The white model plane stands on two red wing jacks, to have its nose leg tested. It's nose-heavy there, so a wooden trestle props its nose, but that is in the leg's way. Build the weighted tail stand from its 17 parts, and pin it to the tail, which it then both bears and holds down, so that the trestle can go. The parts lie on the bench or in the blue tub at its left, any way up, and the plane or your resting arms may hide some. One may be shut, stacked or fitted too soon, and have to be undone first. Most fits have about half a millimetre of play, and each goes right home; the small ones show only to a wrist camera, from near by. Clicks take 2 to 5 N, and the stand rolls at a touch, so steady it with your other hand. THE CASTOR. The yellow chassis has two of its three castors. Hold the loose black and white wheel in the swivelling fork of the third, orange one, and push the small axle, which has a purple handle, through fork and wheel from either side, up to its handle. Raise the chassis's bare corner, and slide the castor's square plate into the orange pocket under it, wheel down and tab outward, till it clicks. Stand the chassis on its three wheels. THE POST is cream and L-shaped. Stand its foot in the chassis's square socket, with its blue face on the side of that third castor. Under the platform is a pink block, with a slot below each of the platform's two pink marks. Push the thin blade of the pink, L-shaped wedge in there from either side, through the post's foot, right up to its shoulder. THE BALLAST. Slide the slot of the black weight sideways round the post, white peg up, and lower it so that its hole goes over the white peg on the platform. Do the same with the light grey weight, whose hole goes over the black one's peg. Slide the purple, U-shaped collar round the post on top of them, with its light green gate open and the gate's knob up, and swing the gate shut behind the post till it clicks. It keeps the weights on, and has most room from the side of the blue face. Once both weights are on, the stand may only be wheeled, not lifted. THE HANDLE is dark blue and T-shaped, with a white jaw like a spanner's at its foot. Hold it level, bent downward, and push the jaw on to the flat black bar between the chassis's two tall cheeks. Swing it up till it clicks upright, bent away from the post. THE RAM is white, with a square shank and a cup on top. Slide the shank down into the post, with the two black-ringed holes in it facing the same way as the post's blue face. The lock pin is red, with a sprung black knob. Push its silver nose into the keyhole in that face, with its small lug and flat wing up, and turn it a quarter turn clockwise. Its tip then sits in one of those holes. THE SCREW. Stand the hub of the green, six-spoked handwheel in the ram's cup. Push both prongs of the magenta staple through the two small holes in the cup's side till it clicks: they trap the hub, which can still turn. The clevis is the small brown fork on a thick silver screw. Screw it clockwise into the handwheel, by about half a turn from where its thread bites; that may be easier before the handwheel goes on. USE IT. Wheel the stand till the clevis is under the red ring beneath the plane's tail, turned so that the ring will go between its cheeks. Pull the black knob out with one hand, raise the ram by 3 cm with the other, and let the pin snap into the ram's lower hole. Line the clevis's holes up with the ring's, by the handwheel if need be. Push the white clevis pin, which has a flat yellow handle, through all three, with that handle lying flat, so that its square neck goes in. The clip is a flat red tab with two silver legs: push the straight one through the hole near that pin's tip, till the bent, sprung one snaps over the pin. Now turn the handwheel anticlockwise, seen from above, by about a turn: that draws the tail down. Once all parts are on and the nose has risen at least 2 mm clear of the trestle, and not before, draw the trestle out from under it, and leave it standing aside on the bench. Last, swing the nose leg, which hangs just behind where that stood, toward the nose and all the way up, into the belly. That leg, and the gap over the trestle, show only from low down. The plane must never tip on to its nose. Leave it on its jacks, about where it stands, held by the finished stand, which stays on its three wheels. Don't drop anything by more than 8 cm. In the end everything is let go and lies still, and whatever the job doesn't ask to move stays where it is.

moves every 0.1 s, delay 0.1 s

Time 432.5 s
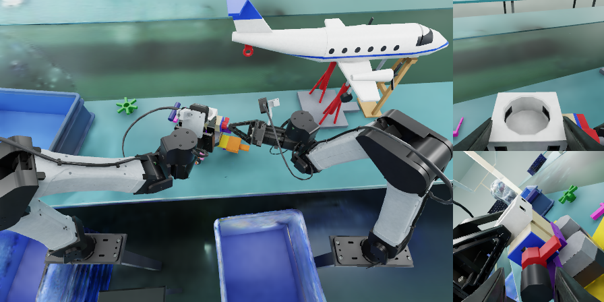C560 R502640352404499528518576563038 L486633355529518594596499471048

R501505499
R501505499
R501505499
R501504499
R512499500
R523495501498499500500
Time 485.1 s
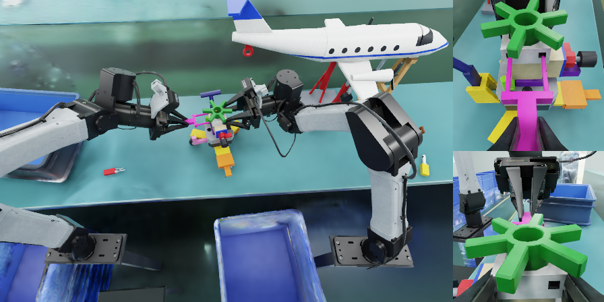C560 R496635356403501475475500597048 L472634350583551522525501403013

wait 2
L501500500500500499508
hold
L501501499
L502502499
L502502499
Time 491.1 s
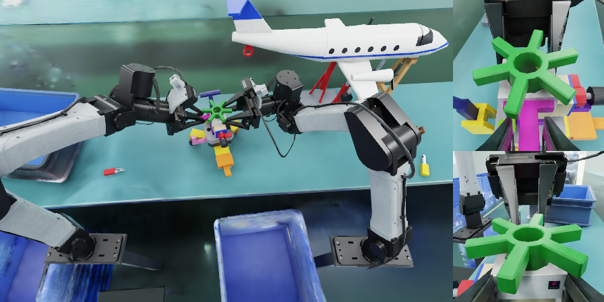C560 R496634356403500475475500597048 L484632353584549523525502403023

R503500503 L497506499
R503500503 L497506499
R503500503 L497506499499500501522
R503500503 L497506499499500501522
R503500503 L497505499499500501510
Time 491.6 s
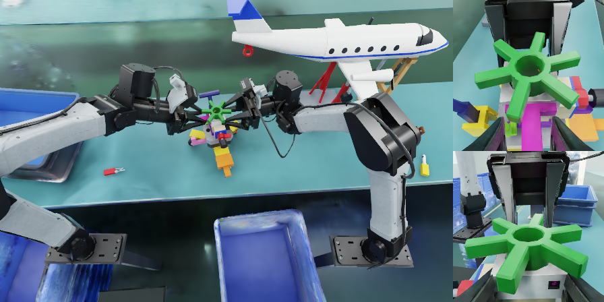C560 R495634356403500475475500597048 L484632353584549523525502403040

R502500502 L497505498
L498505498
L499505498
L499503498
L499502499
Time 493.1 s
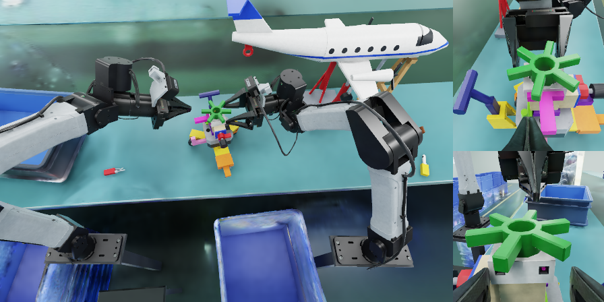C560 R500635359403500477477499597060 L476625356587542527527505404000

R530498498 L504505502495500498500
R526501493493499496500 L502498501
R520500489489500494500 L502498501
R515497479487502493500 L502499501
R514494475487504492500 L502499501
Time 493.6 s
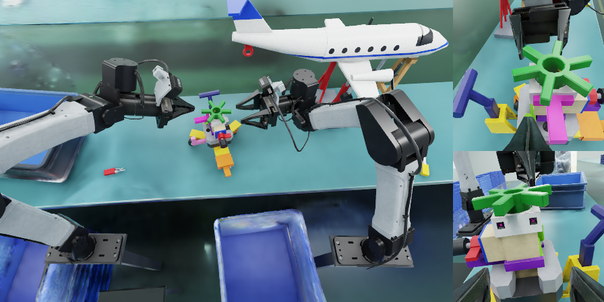C560 R509639361402503478479514597060 L477627357588541525527501404000

R518499473486506491500
R519503474487507490500
R522510473486508489500
R524513473487508488500
R525514472488508488495
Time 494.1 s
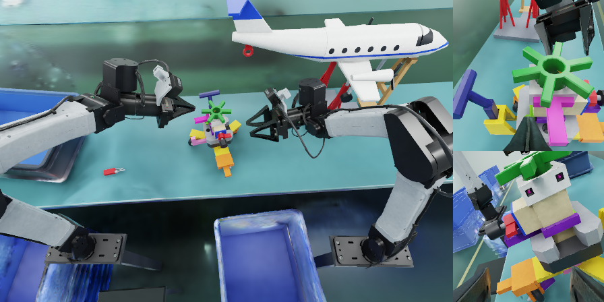C560 R517643350403514482490544589060 L478628357588541525527500404000

R526514471490508488495
R519509478495506492500
R520510478495505492500
R524513475492505491500
R522512477494505492500
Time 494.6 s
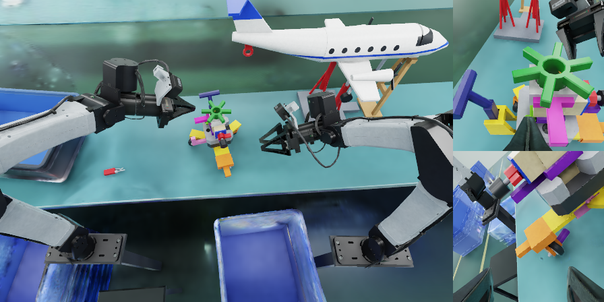C560 R526650340404526487506561579056 L478628357588541525527500404000

R524510478495505492500
R528511476492506491500
R526510478494506492500
R528509481495507492500
R532510479493509491500
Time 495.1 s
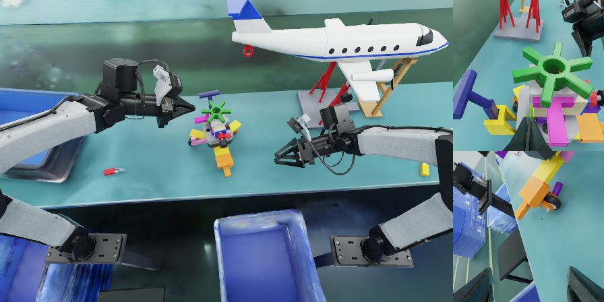C560 R537655332407536490521571567056 L478628357588541525527500404000

R528508482494507493500
R530506486496509493500
R535505488495511492500
R530504489497509493500
R531501496501510493500
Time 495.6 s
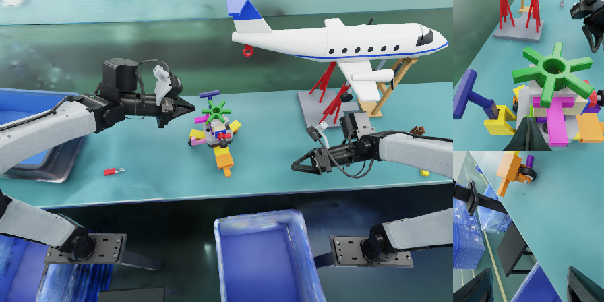C560 R550658328411546499539576552056 L478628357588541525527500404000

R535501500501512493500
R533500501502511493500
R532500504504511493500
R534500507506511492500
R535498509507511492500
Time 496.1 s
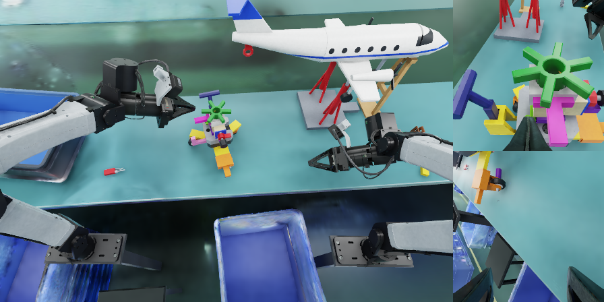C560 R564657331417553515554573542056 L478627357588541525527500404000

R536499510508511491500
R538498512509511491500
R536497512509510491500
R536496513510509490500
R537494516512509489500
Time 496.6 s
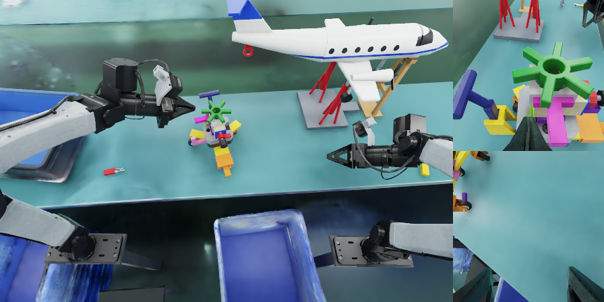C560 R580658336427560533569564534056 L478627357588541525527500404000

R537493518513508489500
R538491521515508488500
R538491522516507488500
R535491521515506488500
R535492520514506488500
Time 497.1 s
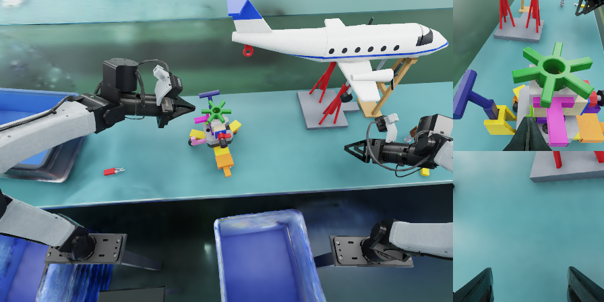C560 R596657344442562553581550531056 L478627357588541525527500404000

R536493521513506489500
R536494520512507490500
R537494518511507490500
R538493516511507489500
R538494515511507490500
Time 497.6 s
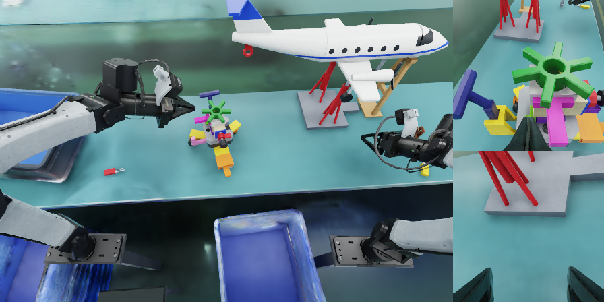C560 R612656353457558570590532528056 L478627358588541525527500404000

R539493513510507489500
R540494510509508490500
R541494509509508489500
R542495506508508490500
R542497502507509490500
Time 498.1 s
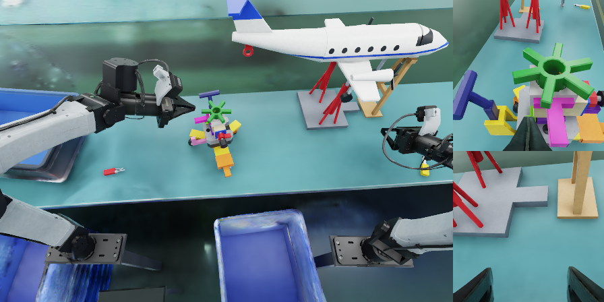C560 R629654358475552582597516520056 L478627358588540525527500404000

R543497501506509490500
R542501494504509492500
R540506489501509493500
R537505488501509493500
R528503492501506494500
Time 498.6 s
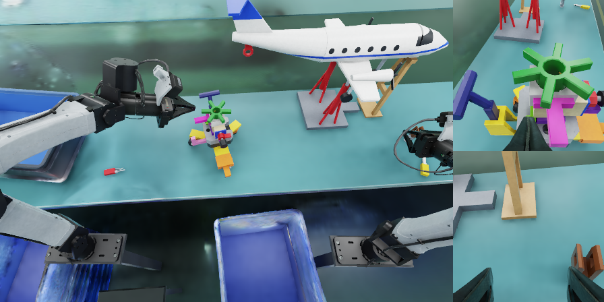C560 R647656356492548587600507505056 L478627358588540525527500404000

R523504494500505495500
R519505495499504495500
R519504496500504495500
R517502497500504495500
R512501499500502496500
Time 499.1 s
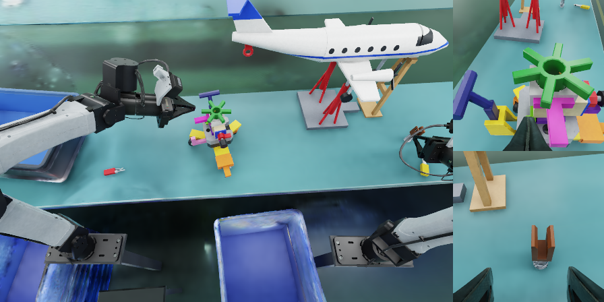C560 R656659353501549587600503497056 L478627358588540525527500404000

R506500503
R503500507
R502501509
R501501510
R499501511500499499500
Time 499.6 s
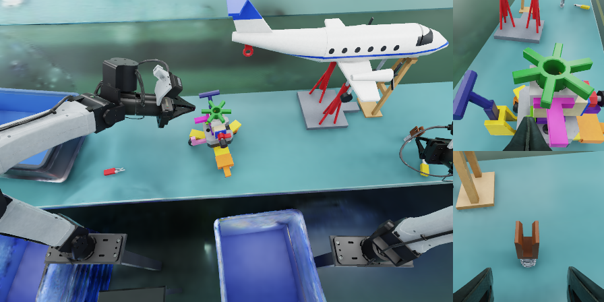C560 R659661353504549587600500495056 L478627358588540525527500404000

R497500511
R497499509
R498498507
R498496506
R498496505
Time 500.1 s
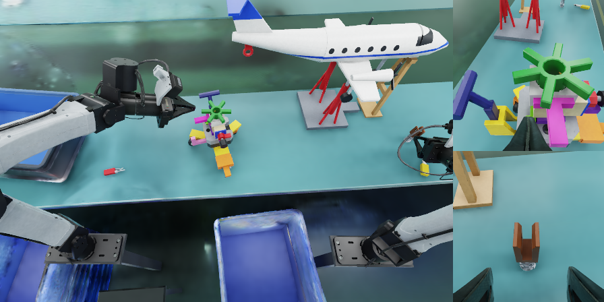C560 R659662354504550587600500495056 L478627358588540525527500404000

R498496505
R498496505
R498497504
R499498503
R500498501
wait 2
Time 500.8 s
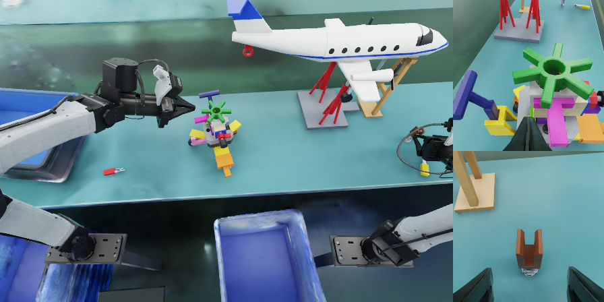C560 R659661356504549587600500496056 L478627358588540525527500404000

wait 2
R500502504499502500500
R500504509498503500500
R500506512498503501500
R502510512498502501500
R503512511498502501500
R502511509
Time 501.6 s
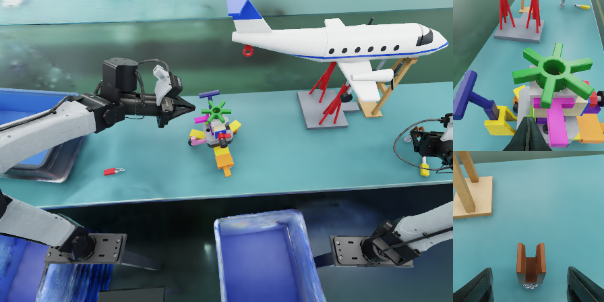C560 R659662360505550587600499495056 L478627358588540525527500404000

R501509507
R501507507
R501507507
R501508507
R501508506
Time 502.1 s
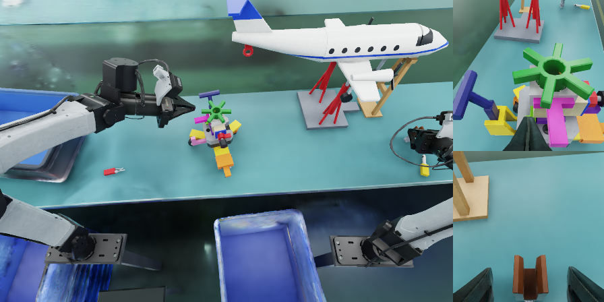C560 R659664363506550586600499494056 L478627358588540525527500404000

R501507505
R500506503
R500504501
R500504500
R500504500
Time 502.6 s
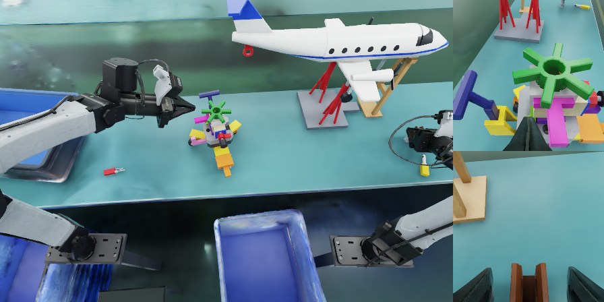C560 R659665365506551586600499494056 L478627358588540525527500404000

R500504500
R500503500500500501475
R500502500500500501475
R499501500500500501489
hold
hold
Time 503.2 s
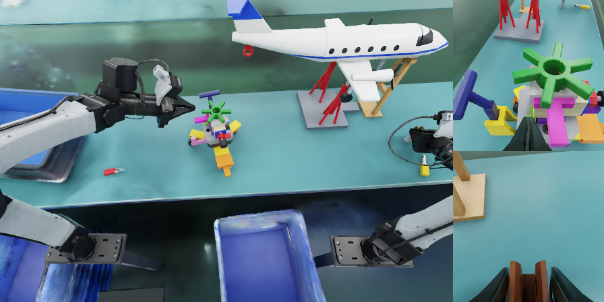C560 R659666365506551586600500493031 L478627358588540525527500404000

hold
R499500500500500500478
R499500500500500500478
R499500500500500500490
R500500500500500500489
R500500500500500500489
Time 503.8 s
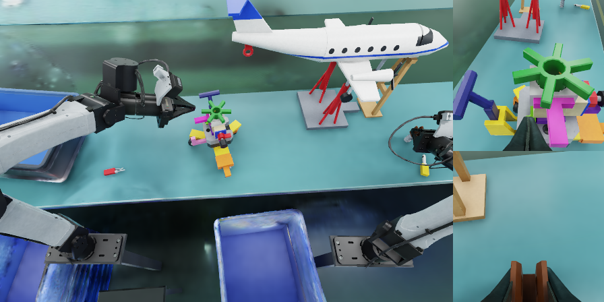C560 R659666365506551586600500493021 L478627358588540525527500404000

hold
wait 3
R495489497498499502490
R491479495496499504490
R477476493494497505490
R468473495496495504490
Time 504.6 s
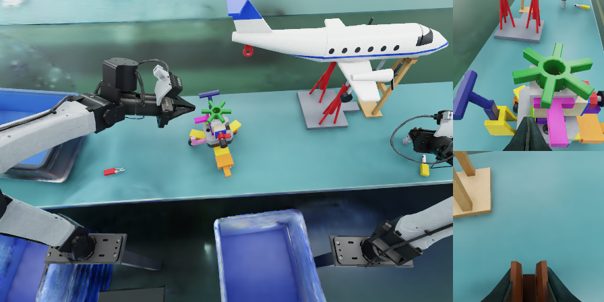C560 R656666363502557582600506493021 L478627358588540525527500404000

R464472497497493503490
R464477494496493503490
R463481491496494503490
R462483490496494503490
R472487492497495502490
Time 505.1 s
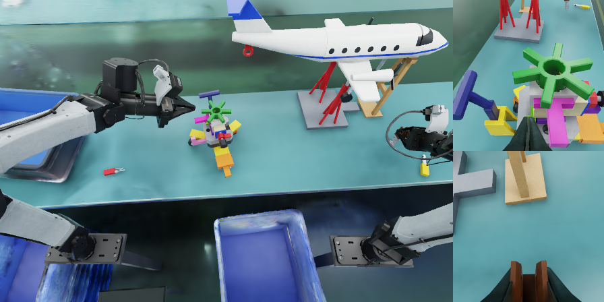C560 R640660360488564576599515502021 L478627358588540525527500404000

R471493487495495503490
R467496482493495504490
R462493480494494504490
R471494484496495502490
R470499480495495503490
